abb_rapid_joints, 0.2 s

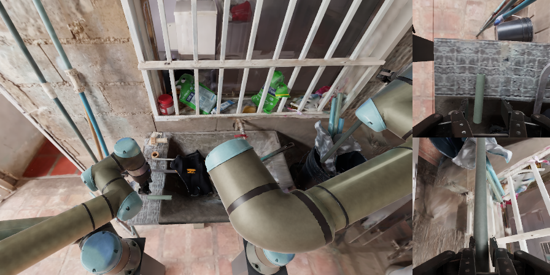R joints 19 -110 98 -132 -67 -14, 387 -690 877, 62 -56 -55, 68 73 2, 22. L joints 44 -120 143 -114 -91 43, 269 205 417, 2 -2 -100, 100 3 2, 50. Camera -116 -37 1223, 64 -3 -77, -4 -100 1
T_ROB_R: MoveAbsJ [19.2,-110.0,98.1,-131.8,-67.0,-14.5], vmax, fine, tool0;
T_ROB_R: g_MoveTo 22.4;
T_ROB_L: MoveAbsJ [43.6,-120.2,142.5,-114.2,-90.9,42.6], vmax, fine, tool0;
T_ROB_L: g_MoveTo 50.1;

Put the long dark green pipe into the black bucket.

T_ROB_R: MoveAbsJ [16.8,-107.7,97.2,-136.3,-63.4,-16.6], vmax, fine, tool0;
T_ROB_R: g_MoveTo 0.4;
T_ROB_L: MoveAbsJ [41.8,-118.3,143.3,-115.3,-90.9,44.6], vmax, fine, tool0;
T_ROB_L: g_MoveTo 50.6;
